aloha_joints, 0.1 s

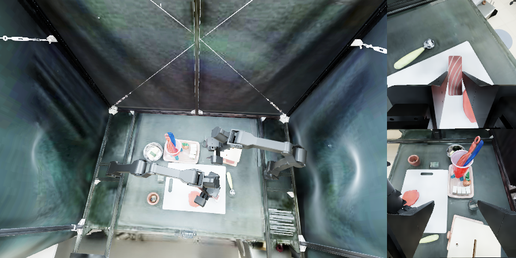R joints -18 85 73 -43 -9 -12, 89 -90 208, 2 58 -82, 100 -4 -1, 85. L joints -8 139 123 -45 11 18, -122 -113 71, -26 -45 -86, -87 49 0, 23. Camera -245 -32 1245, 40 2 -92, 2 -100 -2
[-0.136, 2.432, 2.149, -0.778, 0.185, 0.314, 0.27, -0.319, 1.485, 1.268, -0.757, -0.153, -0.210, 0.99]

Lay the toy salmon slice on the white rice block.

[-0.143, 2.485, 2.218, -0.798, 0.184, 0.303, 0.00, -0.319, 1.485, 1.268, -0.757, -0.153, -0.210, 1.00]
